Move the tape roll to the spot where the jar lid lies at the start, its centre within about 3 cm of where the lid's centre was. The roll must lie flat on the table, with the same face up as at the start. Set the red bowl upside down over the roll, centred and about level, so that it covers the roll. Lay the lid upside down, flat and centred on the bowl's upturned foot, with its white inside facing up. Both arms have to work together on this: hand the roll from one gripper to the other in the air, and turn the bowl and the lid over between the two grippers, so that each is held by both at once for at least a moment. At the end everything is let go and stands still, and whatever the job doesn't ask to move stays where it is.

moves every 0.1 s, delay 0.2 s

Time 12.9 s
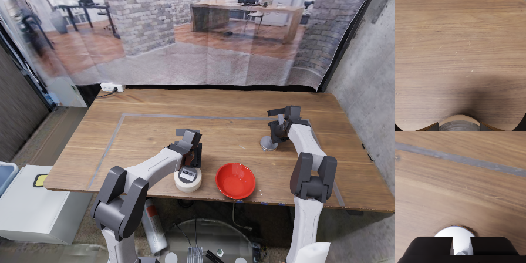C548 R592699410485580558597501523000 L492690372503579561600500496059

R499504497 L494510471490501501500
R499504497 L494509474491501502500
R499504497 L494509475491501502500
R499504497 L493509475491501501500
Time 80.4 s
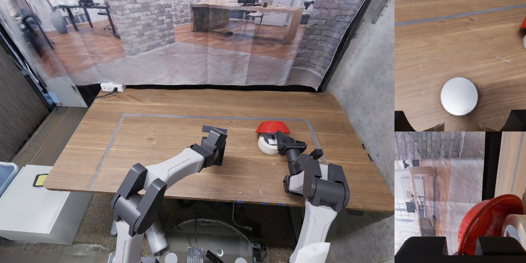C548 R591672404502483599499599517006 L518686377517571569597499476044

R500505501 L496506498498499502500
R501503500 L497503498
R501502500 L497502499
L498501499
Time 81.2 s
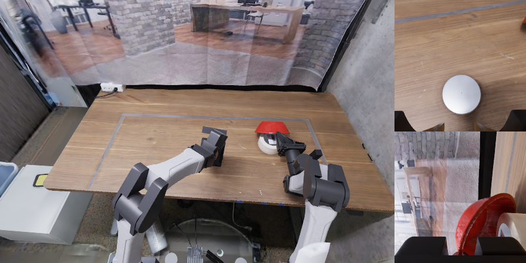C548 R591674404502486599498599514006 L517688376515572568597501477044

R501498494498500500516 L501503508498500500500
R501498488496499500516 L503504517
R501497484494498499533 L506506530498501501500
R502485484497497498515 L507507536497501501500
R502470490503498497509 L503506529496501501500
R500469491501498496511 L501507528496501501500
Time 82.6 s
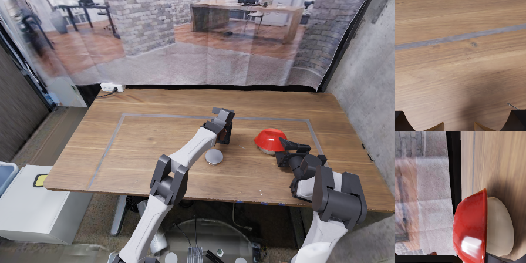C548 R591682393499518598497598482068 L526691406514573567598501479044

R501502503494500497500 L502519509502502498500
R503500505495500497500 L499522505
R504498508496500497500 L498523502500502499500
R504498510496501496506 L498514500
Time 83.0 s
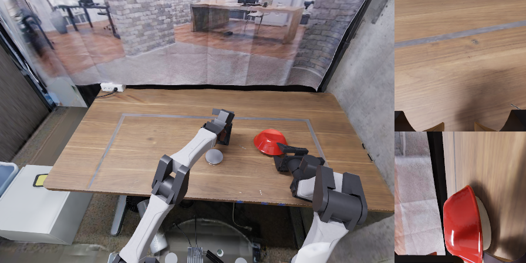C548 R591690391498531595496595469068 L527696407514573567598501478044

R504501510495501496506 L499504500502501498500
R504500507497501497500 L498498496503501497500
R503498504 L498492491504501497500
R503495497499501497500 L496493482502501498500
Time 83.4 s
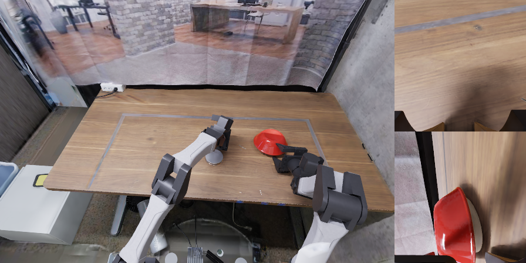C548 R591693392498537593497593463074 L526702405514574566598501478044

R503492491499501497500 L493494475
R503492485497501497500 L490495465498500500500
R503492480495500497500 L490495457496500501500
R502491485496500498500 L494495464496500501500
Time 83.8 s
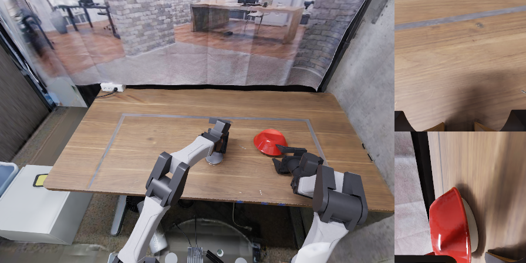C548 R591693390498540592497592460073 L523702400514573567598500479044

R504491489496500498475 L494496462496500501500
R504491493495500498475 L493496460495499501500
R504489493494500498462 L489496451493498501500
R504485496495500497484 L489496448493498501500
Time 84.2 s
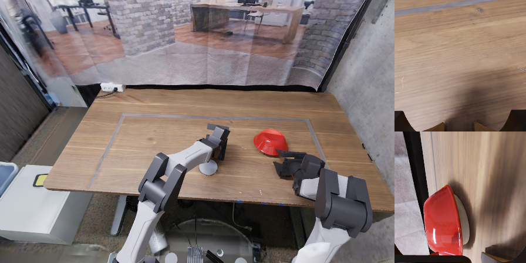C548 R591695385498547588497588453040 L520702389513575564598501479044

R505480500499500497487 L491496458494498500500
R506477503500501496484 L490496458494498500500
R508476504500501496472 L490496457494498500500
R508474506501501496487 L490496461495498500500
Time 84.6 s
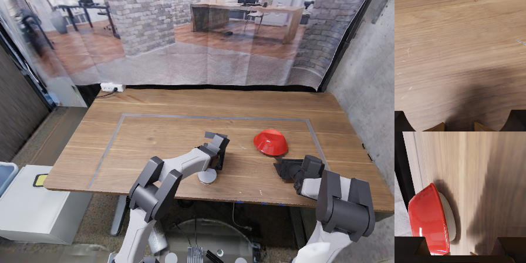C548 R590698382496556583496583444013 L518702377511579560598502481044

R508473513503501496500 L491496462495498500500
R508475517505501496500 L492496466495498500500
R507476519506501496500 L491496468495498500500
R506478517506501496500 L492496473496498500500
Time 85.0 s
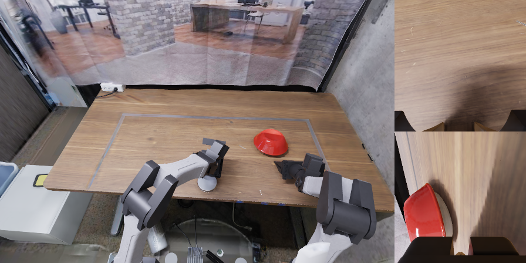C548 R591697382496559581496581441000 L515703367509581557598502482044

R506483516505501496500 L494495476497498500500
R506487515504501497500 L494495478
R505489516504501497500 L495495479
R504490515504501497500 L495495481498499499500
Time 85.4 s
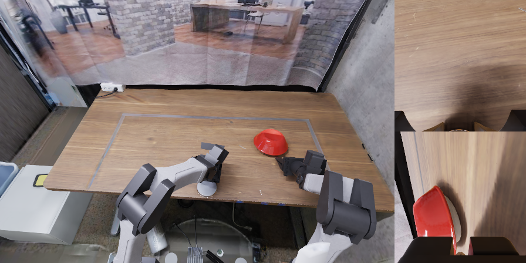C548 R592695384497557582497582442000 L514703361508583555599502483044

R503489513504501497500 L495495485
R503488515504501497500 L496494489
R502488517505501497500 L496494491
R502488519505500497500 L497494492
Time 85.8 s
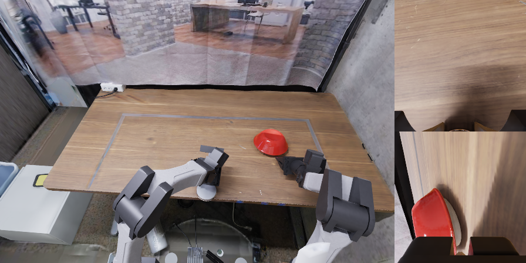C548 R592696385498558581497581442000 L513703358507583555599502484044

R502488516505500498500 L497494492
R502487514505501498500 L497494492
R502485512505501498500 L497494492
R501484512505501497500 L497494492
